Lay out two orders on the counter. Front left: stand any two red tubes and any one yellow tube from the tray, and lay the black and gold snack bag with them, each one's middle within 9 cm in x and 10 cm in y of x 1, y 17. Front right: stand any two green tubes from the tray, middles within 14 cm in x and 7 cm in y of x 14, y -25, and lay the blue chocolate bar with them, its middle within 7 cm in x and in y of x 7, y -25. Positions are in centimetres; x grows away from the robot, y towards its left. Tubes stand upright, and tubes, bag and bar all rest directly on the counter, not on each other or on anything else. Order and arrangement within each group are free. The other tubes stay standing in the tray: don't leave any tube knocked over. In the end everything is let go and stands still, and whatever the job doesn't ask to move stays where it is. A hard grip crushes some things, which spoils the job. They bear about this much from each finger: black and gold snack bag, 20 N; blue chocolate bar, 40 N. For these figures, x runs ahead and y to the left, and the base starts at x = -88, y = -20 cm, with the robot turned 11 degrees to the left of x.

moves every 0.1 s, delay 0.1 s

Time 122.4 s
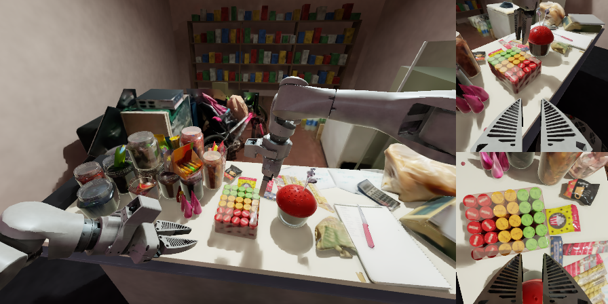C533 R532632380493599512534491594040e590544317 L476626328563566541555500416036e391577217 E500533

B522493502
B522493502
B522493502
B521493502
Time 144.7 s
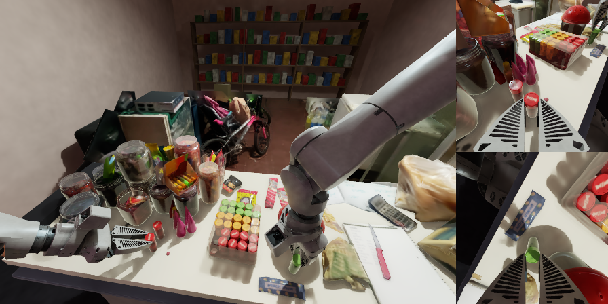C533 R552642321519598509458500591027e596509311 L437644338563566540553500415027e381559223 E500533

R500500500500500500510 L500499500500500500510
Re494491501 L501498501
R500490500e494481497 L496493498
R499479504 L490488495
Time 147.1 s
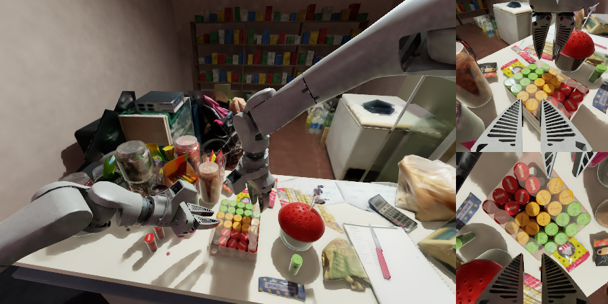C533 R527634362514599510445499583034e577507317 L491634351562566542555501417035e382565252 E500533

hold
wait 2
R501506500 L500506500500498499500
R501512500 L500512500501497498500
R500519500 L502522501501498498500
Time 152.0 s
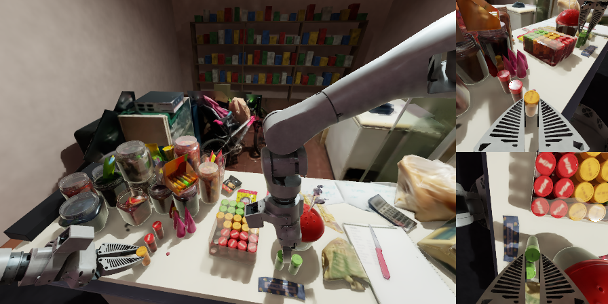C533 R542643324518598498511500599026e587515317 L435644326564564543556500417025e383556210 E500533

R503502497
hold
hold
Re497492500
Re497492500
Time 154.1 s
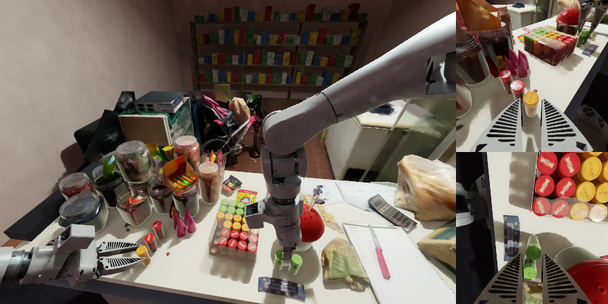C533 R543643323518598497511501599038e587514317 L435645327564564544556501417038e383556211 E500533

R497488504 L496496496
R500481499 L491491494
R498474501500502502500 L482483489
R495472506500504505500e508468486 L476477484
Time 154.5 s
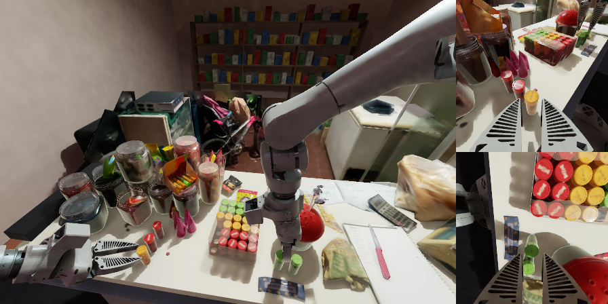C533 R541638325517598498510500599038e586508315 L432641326563564543556501417038e383554210 E500533

R488481515501508510509e518476484 L472476492497499503500
R479489528504511515509 L471476502495498506500e492471505
R476495531505514518511 L475479510494498508500e489468516
R474496532505515519508 L478485512492498509500
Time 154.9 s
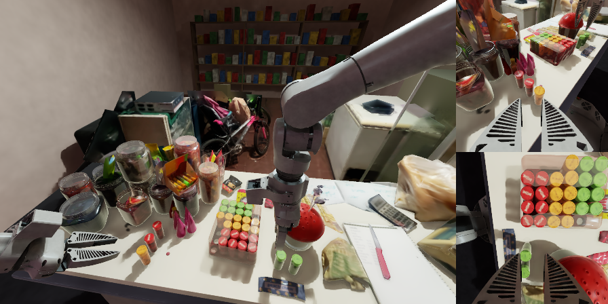C533 R535632331502600499522500598047e594503310 L420630325559569542557501418038e382547208 E500533

R474496533506515519512 L485490511494498506500
R474497532507515518509 L492493508496499504500
R475499533507515518513 L495497503
R476499536507514517510e525528486 L498499501e498489505
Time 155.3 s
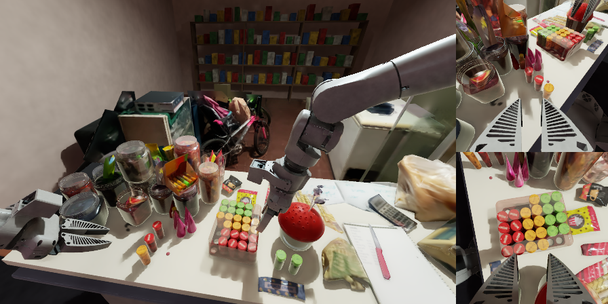C533 R525629346478597512542498591060e607510304 L414626329552576539559501419038e379540213 E500533

R481500543507512516516e519530490 Le498488503
R485503548507511515512 L500502499
R489503555508511513518
R491502559508509511514
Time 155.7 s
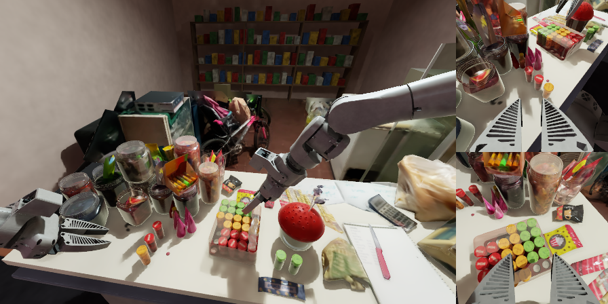C533 R518629365461588527557499582079e614521300 L414627329552576538559500419038e379537214 E500533

R495503562507508509520
R496504563506506509514e492527510
R495505563506505508520e489529512 Le499491503
R498512559505506508514 Le499489503
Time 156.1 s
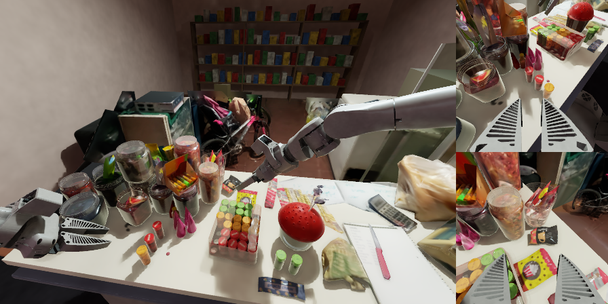C533 R517627392455579542566498575103e612529302 L414626329552576539559500420038e379537215 E500533

R491520547504503506513 L500503497
R485525538503501504507 L500501500
R482525521
R482523510
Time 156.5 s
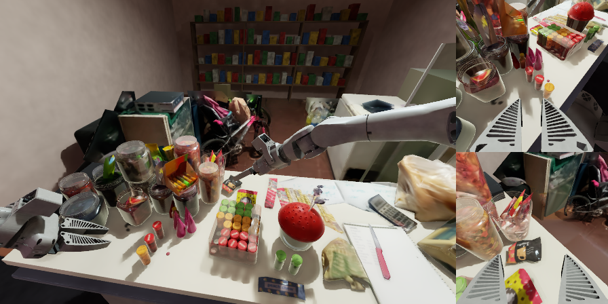C533 R516634411453573549572500570117e606539307 L414626329552576538559500420038e378535215 E500533

R485512502
R489504499e496506502
R491498499e498504501
R495502497
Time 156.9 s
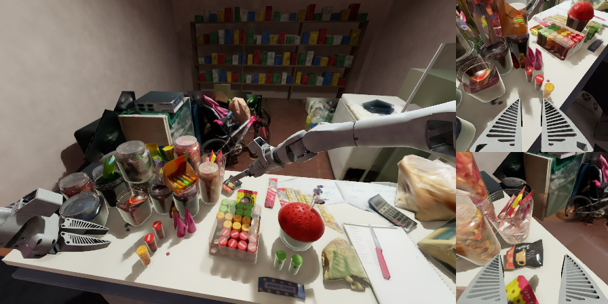C533 R513638413452573549571500570117e602543309 L414627329552576538559500419038e378535215 E500533

R496502497
R495500499
R494497500
R496498501
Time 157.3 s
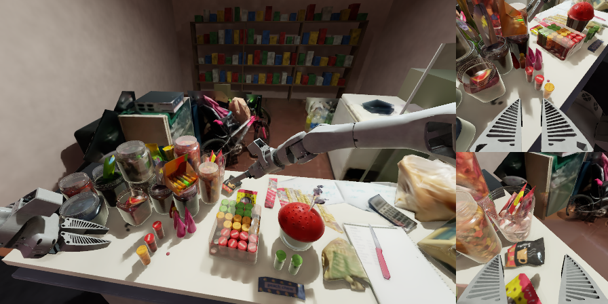C533 R512639412452573548571500571117e602543309 L414627329552576538559500419038e378534215 E500533

R498499500
hold
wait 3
R497507501
R494515503500499500500
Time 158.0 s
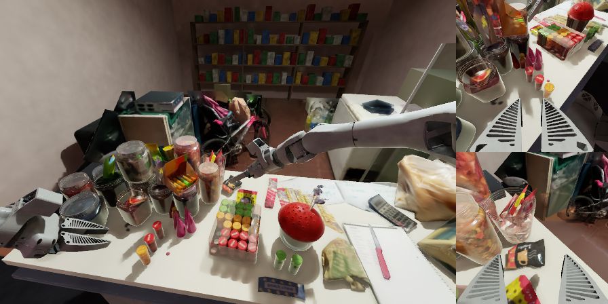C533 R511638413451573548570500571117e601544310 L414627329552576538559500419038e378534215 E500533

R489528504
R485536504500499500500
R483537503
R484534502
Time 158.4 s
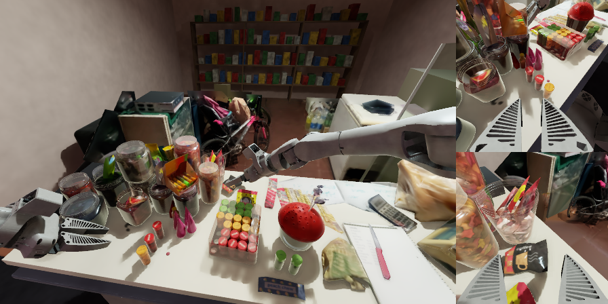C533 R507647416451572549569499572117e596549312 L414627329552576538559500419038e378534215 E500533

R488526501
R490519501
R494510500499500500495
R497504499499500500495
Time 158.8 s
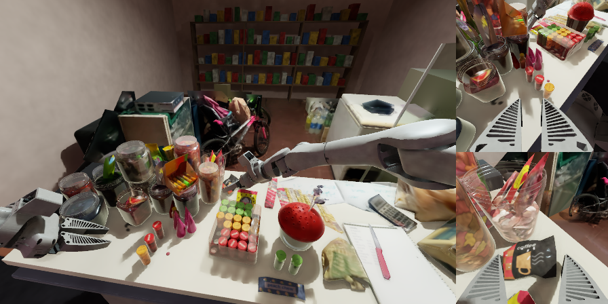C533 R503656417451572548569499572117e590555313 L414627329552576538559500419038e378534215 E500533

R499502499499500500495e500506498
R501502499499500500495e500506498
R504506497499501500495
R504506498499501500495
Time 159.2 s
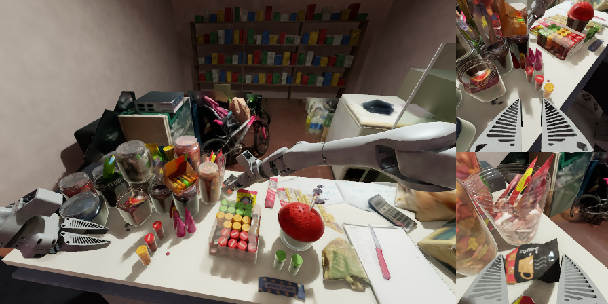C533 R502655417450572548569499573109e589556313 L414627329552576538559500419038e378534215 E500533

R501502500500500500495
R500501500500500500495
R499500500500500500495
R499500500500500500495
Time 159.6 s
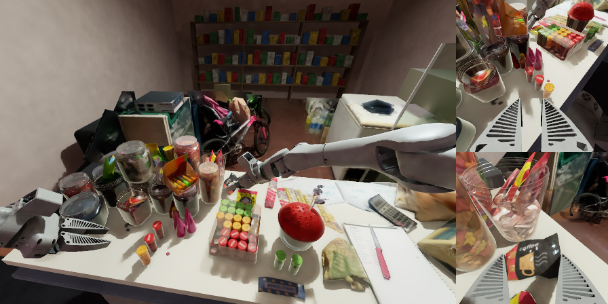C533 R503657416451573548569499573102e590557312 L414627329552576538559500419038e378534215 E500533

R500500500500500500495
R500500500500500500495
R500500500500500500495
R500501500500500500495
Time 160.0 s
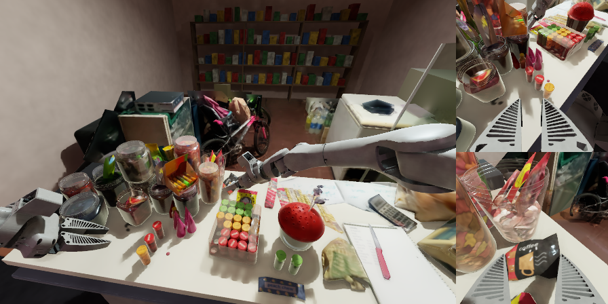C533 R503656417450573548569500572099e589557312 L414627329552576538559500419038e378534215 E500533

R500501500500500500508
hold
hold
hold
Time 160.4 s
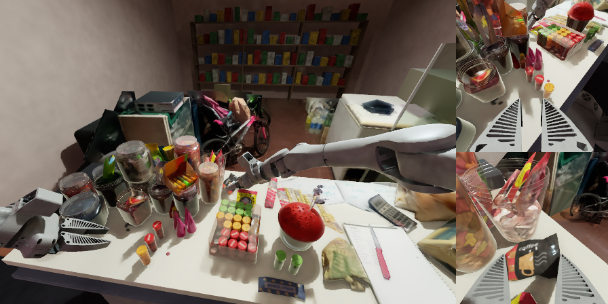C533 R503657416450573548569500572099e590556312 L414627329552576538559500419038e378534215 E500533

R500492500
R500485500
R505472500
R509463500
R518455496
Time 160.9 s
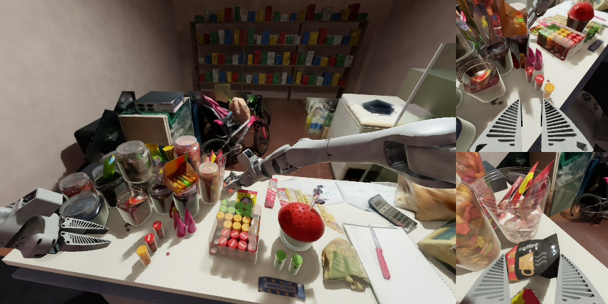C533 R504651415450573547568499573099e593553312 L414627329552576538559500419038e378534215 E500533

R524452491
R517459477
R508468464500500500500e532488479
R493482449499498500500e527499479
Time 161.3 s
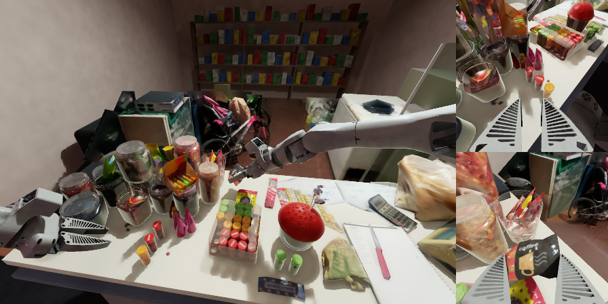C533 R509635408450573547568499573099e604544308 L414627329552576538559500419038e378534215 E500533

R485494441499498499500
R479504432498497499500
R475501433499497500500
R474501434499497500500
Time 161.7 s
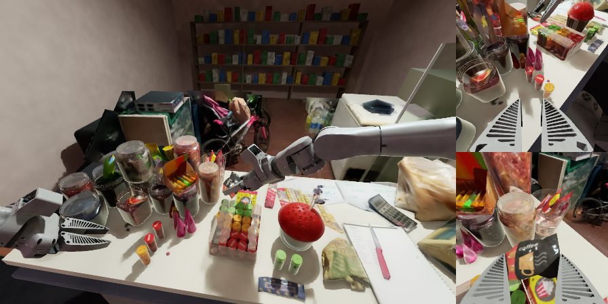C533 R503631385450573546566498575099e612544301 L414627329552576538559500419038e378534215 E500533

R471501434498497501500e505515491
R468501435498497501500e499519496
R469507432497497499500
R465505433497497499500
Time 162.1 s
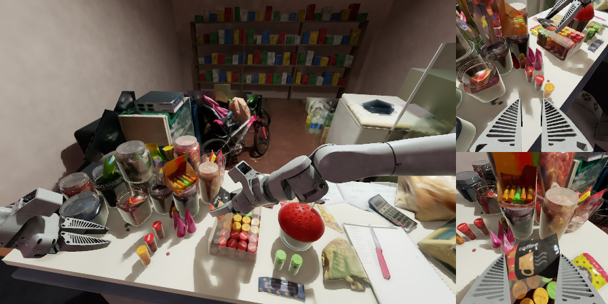C533 R492631360448574544563498578099e614548299 L414627329552576538559500419038e378534215 E500533

R460500436498496500500
R458505440499496500500e474524515
R457510443498496500500e467530516
R458523451497497501500
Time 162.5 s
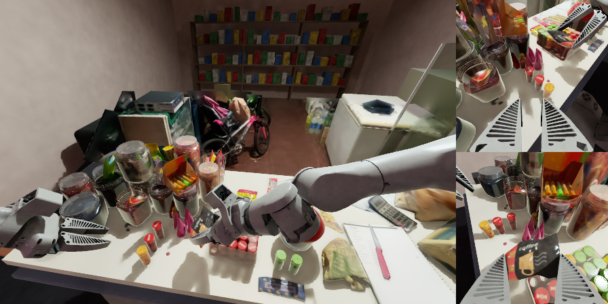C533 R478632338448574542560497580099e605555303 L414627329552576538559500419038e378534215 E500533

R459530462498498501500
R465535475
R467537481
R476535488
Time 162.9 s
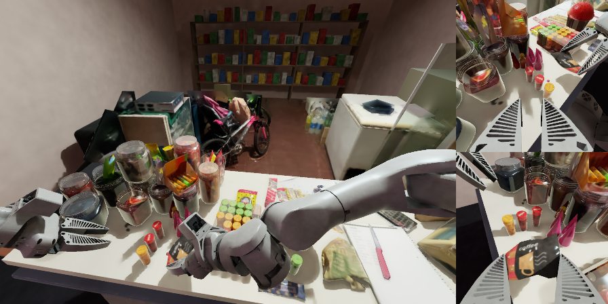C533 R463643326447575540558499581099e592567306 L414627329552576538559500419038e378534215 E500533

R483532490
R492525494
R496519495
R499510497
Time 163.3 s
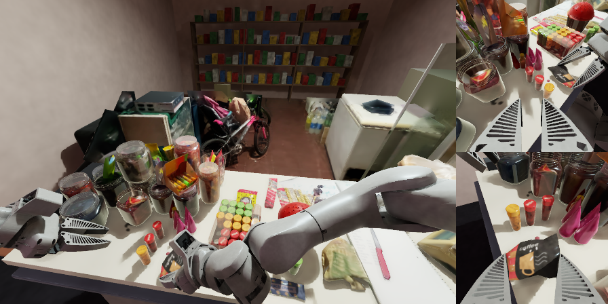C533 R458654324447575540558499581098e586574305 L414627329552576538559500419038e378534215 E500533

R499504497
R499501498
R499501498
R499501498
hold
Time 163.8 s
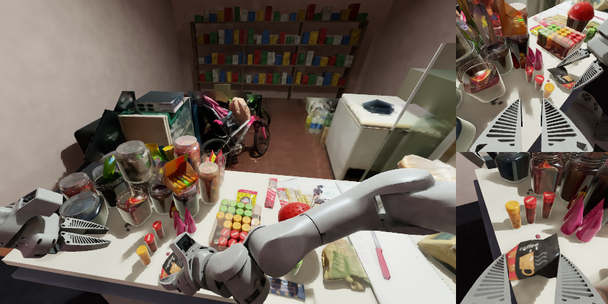C533 R458656323447575539558499581098e586575304 L414627329552576538559500419039e378534215 E500533

hold
hold
hold
R500501500500500500521
R500500500500500500521
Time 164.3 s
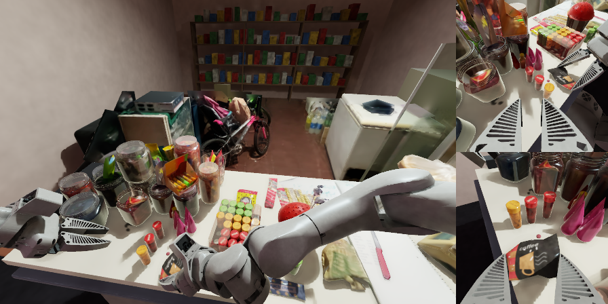C533 R458656323446575539558499581102e586575304 L414627329552576538559500419039e378534215 E500533

R500500500500500500512
hold
R502490499499500499500
R503480498
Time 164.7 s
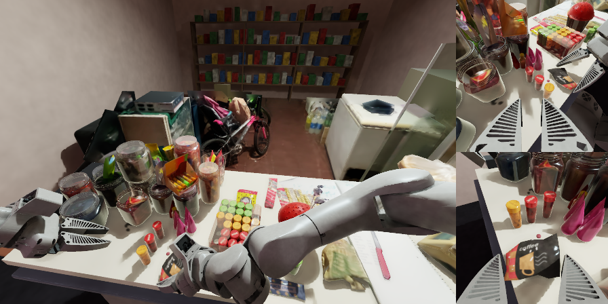C533 R458656322447575539558500581117e586574305 L414627329552576538559500419039e378534215 E500533

R509461499499499498500
R516450497499500497500
R517456501
R514466504
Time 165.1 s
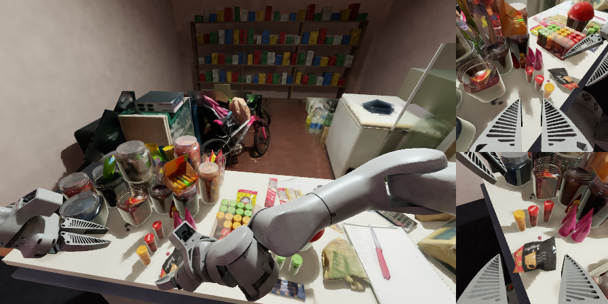C533 R461642319448578536558501582117e587566309 L414627329552576538559500419039e378534215 E500533

R510483504
R504492505
R503499503
R503500502
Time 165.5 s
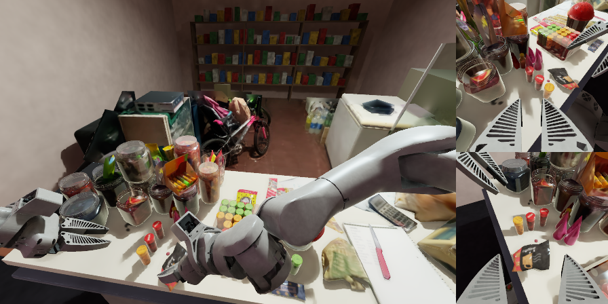C533 R464636320448577537558500582117e589558312 L414627329552576538559500419039e378534215 E500533

R503500501
R503500501
hold
hold
hold
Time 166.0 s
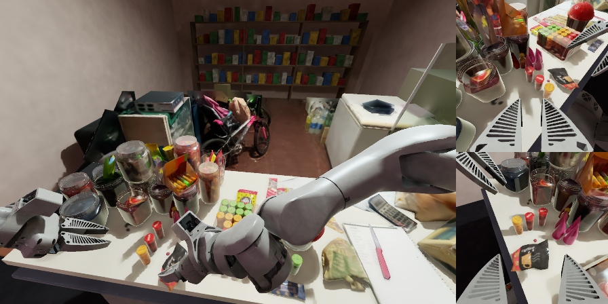C533 R464636320448577537558500581117e589557313 L414627329552576538559500419039e378534215 E500533

hold
hold
hold
hold
